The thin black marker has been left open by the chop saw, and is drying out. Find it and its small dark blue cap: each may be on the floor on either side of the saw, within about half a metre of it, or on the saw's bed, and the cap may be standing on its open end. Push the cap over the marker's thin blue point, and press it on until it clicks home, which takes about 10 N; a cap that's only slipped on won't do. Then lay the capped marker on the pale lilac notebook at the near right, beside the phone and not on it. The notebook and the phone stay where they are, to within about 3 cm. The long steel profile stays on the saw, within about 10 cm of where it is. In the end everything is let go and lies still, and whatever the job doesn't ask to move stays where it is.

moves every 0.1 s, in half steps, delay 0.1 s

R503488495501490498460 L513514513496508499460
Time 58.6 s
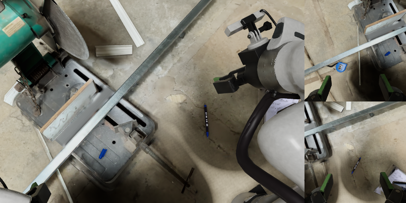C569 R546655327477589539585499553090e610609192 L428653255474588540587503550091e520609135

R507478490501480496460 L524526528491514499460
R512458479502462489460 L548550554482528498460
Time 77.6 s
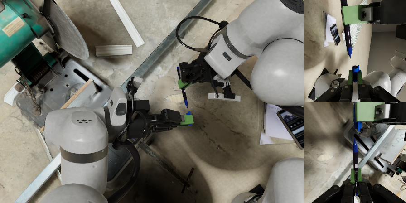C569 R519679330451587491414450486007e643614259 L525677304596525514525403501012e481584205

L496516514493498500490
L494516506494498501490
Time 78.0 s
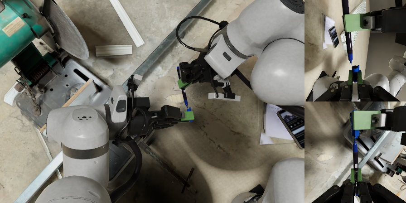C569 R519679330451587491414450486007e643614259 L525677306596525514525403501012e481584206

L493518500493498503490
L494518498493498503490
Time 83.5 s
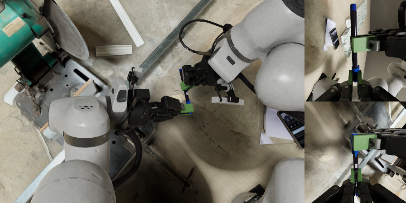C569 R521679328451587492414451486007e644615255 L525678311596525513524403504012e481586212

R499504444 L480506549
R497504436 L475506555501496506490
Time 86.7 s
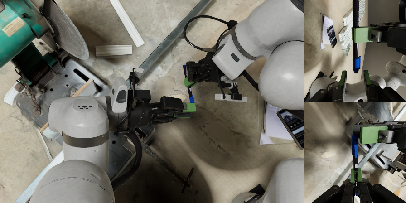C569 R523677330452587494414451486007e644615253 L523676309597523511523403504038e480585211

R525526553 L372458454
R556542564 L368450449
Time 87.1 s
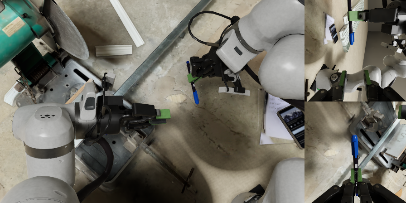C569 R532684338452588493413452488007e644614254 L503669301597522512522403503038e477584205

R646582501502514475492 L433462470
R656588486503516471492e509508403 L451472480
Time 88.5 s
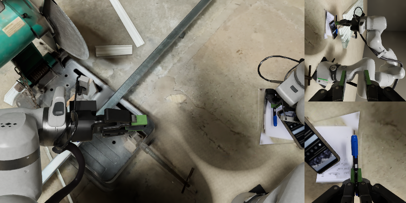C569 R607732331498600499401498514007e639609231 L495664298597522510522403505038e475584203

R513576502502504494492
R500556507
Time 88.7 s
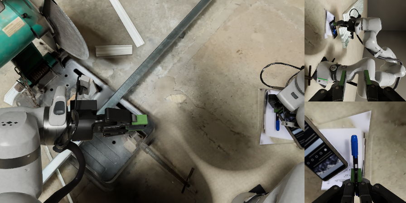C569 R608738329499600498401499515007e639609235 L495665298597522510522403505038e475584204

R496530514505502496492
R496514514505502496492
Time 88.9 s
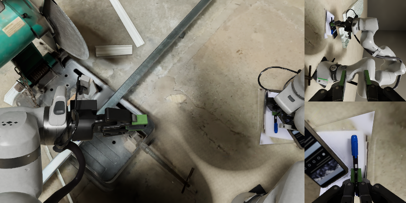C569 R608740329499600498401500515007e640609237 L495665298597522510522403505038e475584204

R497506512507502497492
R495502511506502499492
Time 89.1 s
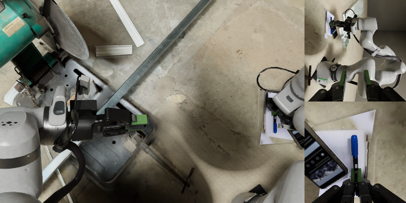C569 R609740330500600498401500515007e640609238 L495665298597522510522403505038e475584204

R495502511
R493502510
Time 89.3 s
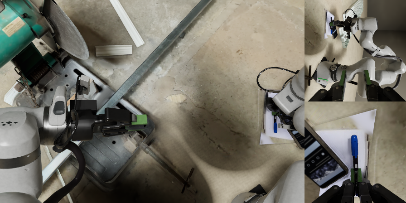C569 R609740330500600498401500515007e639608238 L495665298597522510522403505038e475584204

R494502508
R494502506
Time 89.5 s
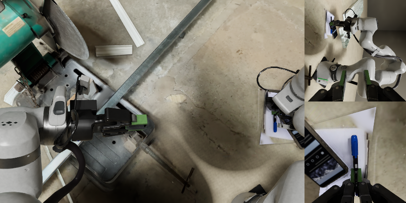C569 R609740331500600500401500515007e640608238 L495665298597522510522403505038e475584204

R494502501
hold
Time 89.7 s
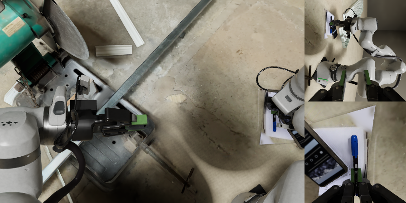C569 R608740331501600500401500516007e640609239 L495664298597522510522403505038e475584204

hold
hold
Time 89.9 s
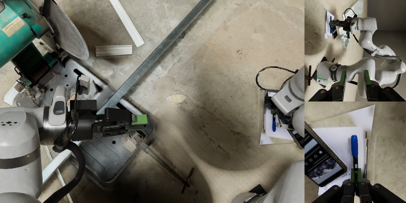C569 R608741331500600500401500515007e640609239 L495664298597522510522403505038e475584203

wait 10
R498504499
R499510497
R498514496
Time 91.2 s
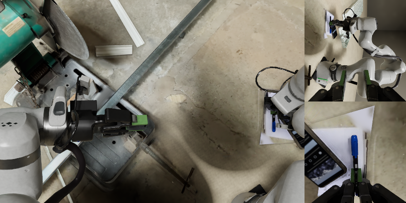C569 R608741331500600500401500515007e640609239 L495664298597522510522403505038e476584203

R498516496500502500492
R495518497
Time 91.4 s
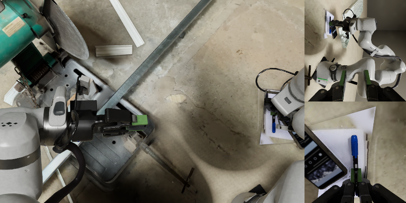C569 R608742330500600500401500516007e640609239 L495664298597522510522403505038e476584203

R496516499
R496516499500502500492
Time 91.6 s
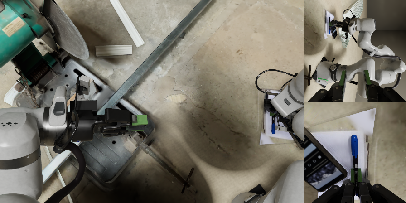C569 R608743329500600500401500516007e640609239 L495664298597522510522403504038e476584203

R497516501
R498514503
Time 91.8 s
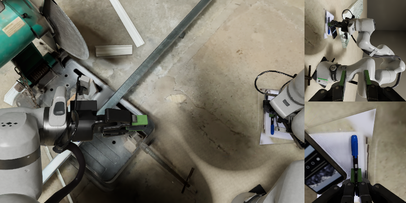C569 R608745329500600500401500516007e641610240 L495664298597522510522403504038e476584203

R498514503
R498512506
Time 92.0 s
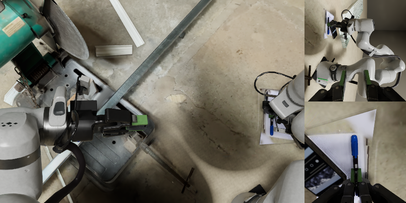C569 R608746329500600500401500517007e641610240 L495664298597522510522403504038e476584203

R500510507
R502510508
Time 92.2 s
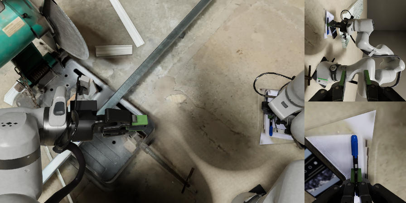C569 R607746328500600500401500517007e641610241 L495664298597522510522403504038e476584203

R502510508
R500500500
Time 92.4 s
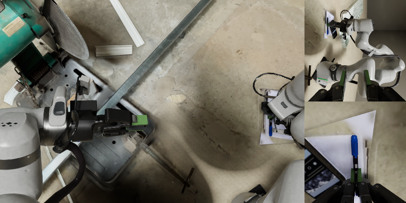C569 R607747329500600500401500517007e642611241 L495664298597522510522403504038e476584203

hold
R500498500
R501496498
R501494498
R501492498
R501492498
R501490498500500500514
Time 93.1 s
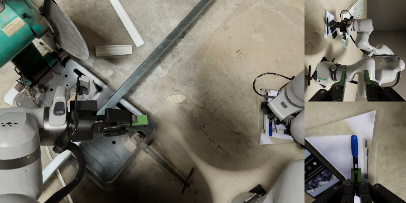C569 R607747329500600500401500517007e642611241 L495664298597522510522403504038e476584203

R501490498500500500513
R501484498500500500513
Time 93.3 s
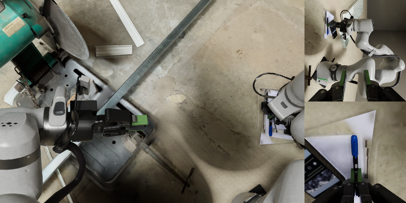C569 R607746329500600500401500516019e641610241 L495664298597522510522403504038e476584203

R501480498
R502452497
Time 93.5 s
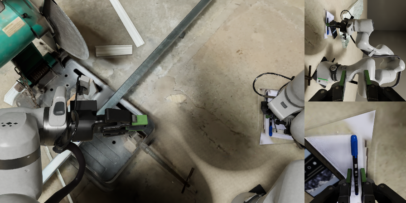C569 R607746329500600501401500516020e641610240 L495664298597522510522403504038e476584203

R503428495
R504392491
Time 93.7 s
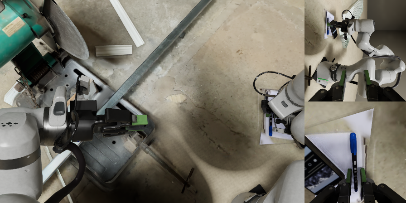C569 R607742330499600502402499517020e640609237 L495664298597522510522403504038e476584203

R507370486
R505366482496498499500
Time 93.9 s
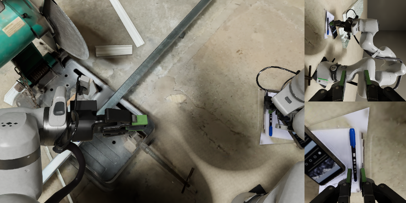C569 R607733331500600503402500518020e637607232 L495664298597522510522403504038e476584203

R501370481494498501500
R496398481495496504500
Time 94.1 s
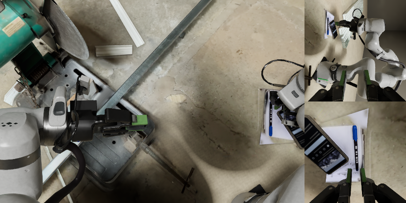C569 R608723331502600503402502518020e634606225 L495664298597522510522403504038e476584203

R491420482494496506500e509536439
R489450483494496506500e514532461
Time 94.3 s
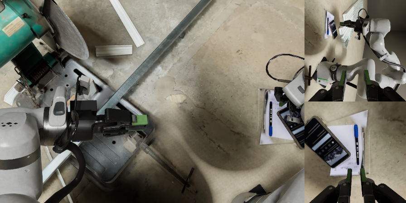C569 R608716330502600503402502518020e634608220 L495664298597522510522403504038e476584203

R490470486494496506500
R492482487494496506500
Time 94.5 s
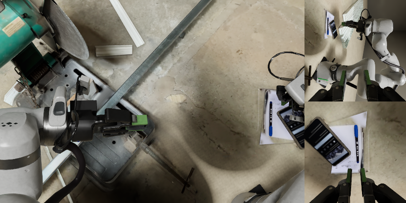C569 R608715330502600503402501518020e635609218 L495664298597522510522403504038e476584203

R494488487495496504500
R496490488493496503500
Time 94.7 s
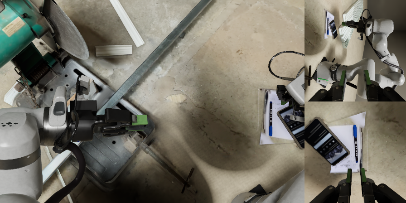C569 R608714330501600503402500518020e636610218 L495664298597522510522403504038e476584203

R497492486493496503500
R499492490494498501500
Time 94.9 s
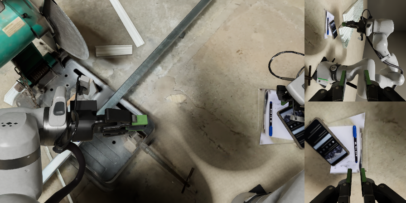C569 R607714329500600501401500517020e636611217 L495664298597522510522403504038e476584203

R502494494
R502496497
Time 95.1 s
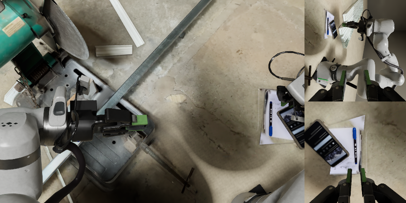C569 R607713328500600501401500517020e635611217 L495664298597522510522403504038e476584203

hold
hold
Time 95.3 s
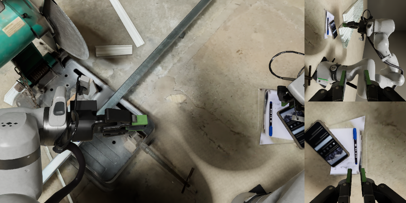C569 R607713328500600500401500517020e635611217 L495664298597522510522403504038e476584203

hold
hold
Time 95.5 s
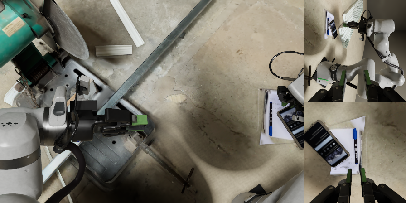C569 R607713328500600500401500517020e635611217 L495664298597522510522403504038e476584203

hold
hold
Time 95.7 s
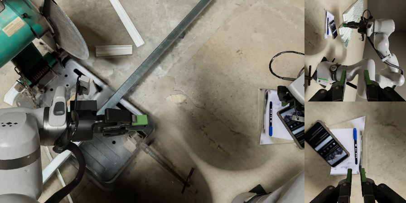C569 R607713328500600500401500517020e635611217 L495664298597522510522403504038e476584203

hold
hold
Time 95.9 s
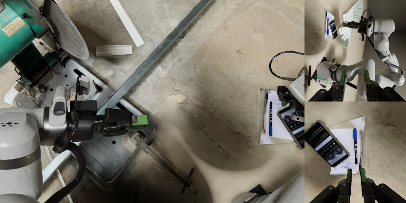C569 R607713328500600500401500517020e635611217 L495664298597522510522403504038e476584203

hold
hold
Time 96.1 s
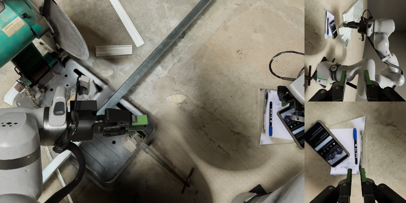C569 R607713328500600500401500517020e635611217 L495664298597522510522403504038e476584203

hold
hold
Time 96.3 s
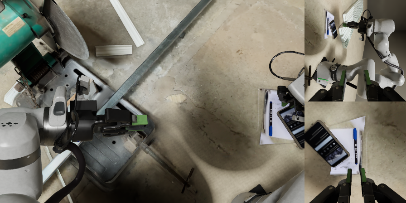C569 R607713328500600500401500517020e635611217 L495664298597522510522403504038e476584203

hold
hold
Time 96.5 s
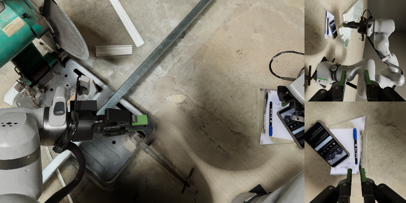C569 R607713328500600500401500517020e635611217 L495664298597522510522403504038e476584203

done
